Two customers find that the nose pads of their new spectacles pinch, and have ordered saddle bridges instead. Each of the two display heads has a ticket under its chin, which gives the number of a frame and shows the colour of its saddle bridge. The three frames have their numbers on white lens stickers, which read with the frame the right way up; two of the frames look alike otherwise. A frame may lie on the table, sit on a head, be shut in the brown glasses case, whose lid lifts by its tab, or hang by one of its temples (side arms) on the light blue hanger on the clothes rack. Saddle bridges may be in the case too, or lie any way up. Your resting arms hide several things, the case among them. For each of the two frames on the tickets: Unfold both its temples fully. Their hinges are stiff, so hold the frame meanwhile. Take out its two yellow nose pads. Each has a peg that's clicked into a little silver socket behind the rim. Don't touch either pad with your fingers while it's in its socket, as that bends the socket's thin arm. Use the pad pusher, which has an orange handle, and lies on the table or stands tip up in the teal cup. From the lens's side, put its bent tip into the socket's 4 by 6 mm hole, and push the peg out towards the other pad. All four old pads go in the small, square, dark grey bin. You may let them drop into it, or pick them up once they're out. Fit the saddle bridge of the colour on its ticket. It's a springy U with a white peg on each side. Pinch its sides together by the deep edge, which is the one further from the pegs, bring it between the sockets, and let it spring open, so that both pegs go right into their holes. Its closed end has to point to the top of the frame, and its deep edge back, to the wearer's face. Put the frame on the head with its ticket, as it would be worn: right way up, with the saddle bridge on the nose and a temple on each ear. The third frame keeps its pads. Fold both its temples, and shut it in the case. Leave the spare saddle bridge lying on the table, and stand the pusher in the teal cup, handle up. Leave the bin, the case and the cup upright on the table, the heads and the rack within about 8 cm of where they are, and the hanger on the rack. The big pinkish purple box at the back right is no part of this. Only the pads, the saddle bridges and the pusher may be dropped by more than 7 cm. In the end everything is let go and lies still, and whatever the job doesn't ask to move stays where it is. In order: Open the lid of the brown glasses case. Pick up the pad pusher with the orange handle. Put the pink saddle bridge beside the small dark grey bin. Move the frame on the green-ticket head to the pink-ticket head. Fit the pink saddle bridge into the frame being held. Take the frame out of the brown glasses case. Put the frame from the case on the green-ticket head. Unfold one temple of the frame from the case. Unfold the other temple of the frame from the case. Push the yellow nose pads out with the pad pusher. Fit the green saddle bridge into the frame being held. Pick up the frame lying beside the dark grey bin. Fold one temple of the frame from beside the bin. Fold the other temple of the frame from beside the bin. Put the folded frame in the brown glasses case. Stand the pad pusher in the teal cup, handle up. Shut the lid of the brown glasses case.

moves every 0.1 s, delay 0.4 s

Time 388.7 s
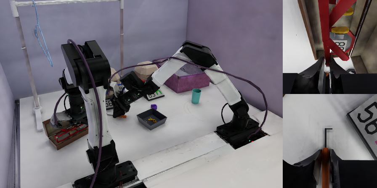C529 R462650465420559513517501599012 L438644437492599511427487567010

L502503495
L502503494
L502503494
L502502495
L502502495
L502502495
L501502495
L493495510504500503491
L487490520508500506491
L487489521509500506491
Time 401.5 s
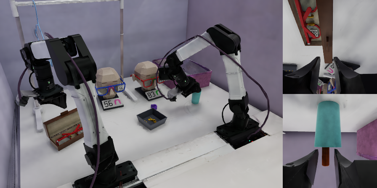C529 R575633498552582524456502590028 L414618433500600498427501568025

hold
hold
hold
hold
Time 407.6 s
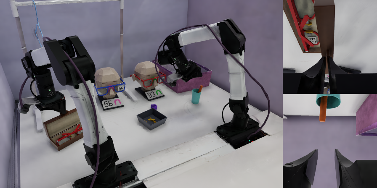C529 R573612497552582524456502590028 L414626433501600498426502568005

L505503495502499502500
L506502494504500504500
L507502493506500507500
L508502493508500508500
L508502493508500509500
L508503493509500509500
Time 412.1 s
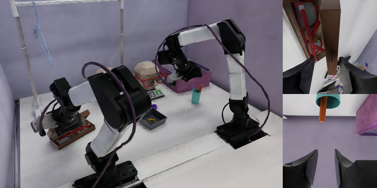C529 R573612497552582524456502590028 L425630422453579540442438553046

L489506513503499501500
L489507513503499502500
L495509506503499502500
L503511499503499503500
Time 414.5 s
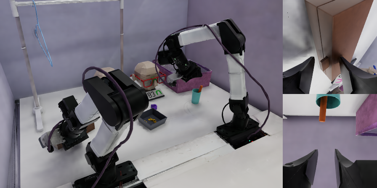C529 R573612497552582524456502590028 L428644421451575545444434549046

L504496494496500498500
L503496496496500498500
L501496498
L501496499
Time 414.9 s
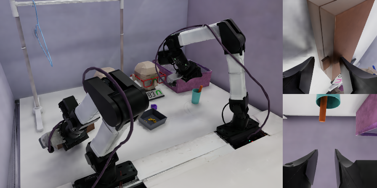C529 R573612497552582524456502590028 L429644420451575544442434549047

L500496499
L500496499
L500496500
L500496500
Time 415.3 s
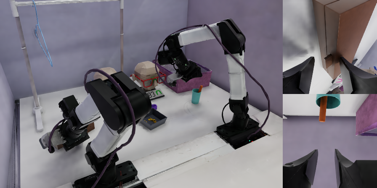C529 R573612497552582524456502590028 L430644420452577543441436550047

L499496501
L498497502
L498497503
L497497503
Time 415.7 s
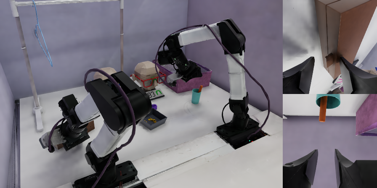C529 R573612497552582524456502590028 L430644419453579541440438551047

L497497503
L500490500
L503482498
L505474496
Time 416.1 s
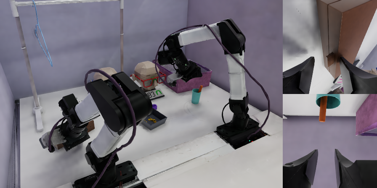C529 R573612497552582524456502590028 L430644419454579540440439552047

L506470496
L507471494
L508473492
L507483493498499497500
L505492495
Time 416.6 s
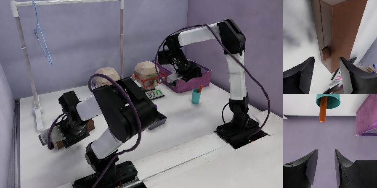C529 R573612497552582524456502590028 L431636419451576543442435550047

L504502496
L503504497
hold
hold
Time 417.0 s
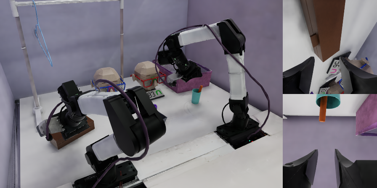C529 R573612497552582524456502590028 L432628417452576542443436551047

hold
hold
hold
hold
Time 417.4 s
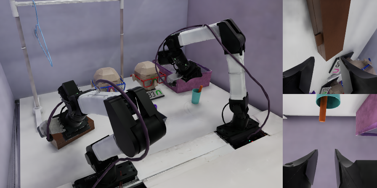C529 R573612497552582524456502590028 L433630416453578541441438552047

hold
hold
hold
hold
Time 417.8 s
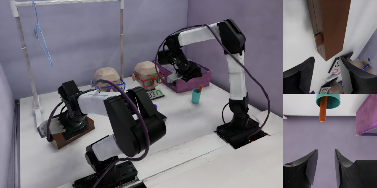C529 R573612497552582524456502590028 L433630416453578541441438551047

hold
hold
hold
hold
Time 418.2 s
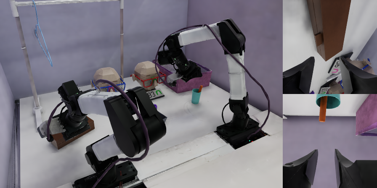C529 R573612497552582524456502590028 L433630417453578541441438551047

hold
hold
hold
hold
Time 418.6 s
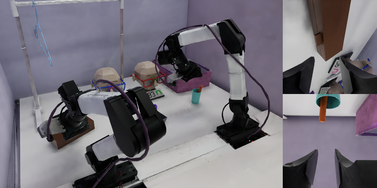C529 R573612497552582524456502590028 L433630417453578541441438551047

done
